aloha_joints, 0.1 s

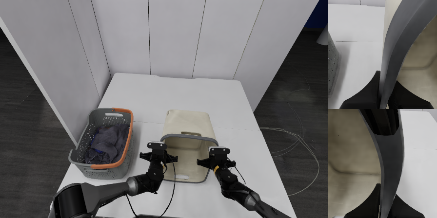R joints 32 79 -41 -84 26 100, 361 -190 218, 83 5 -55, 5 -100 -2, 5. L joints -54 96 -60 79 44 -110, 363 52 234, 87 -6 -48, -4 -100 4, 7. Camera -66 24 938, 70 3 -71, 8 -100 3
[-0.938, 1.682, -1.046, 1.382, 0.771, -1.923, 0.07, 0.566, 1.372, -0.720, -1.460, 0.447, 1.745, 0.05]

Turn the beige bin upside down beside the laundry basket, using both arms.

[-0.945, 1.665, -1.042, 1.363, 0.775, -1.918, 0.04, 0.563, 1.359, -0.731, -1.468, 0.433, 1.780, 0.03]
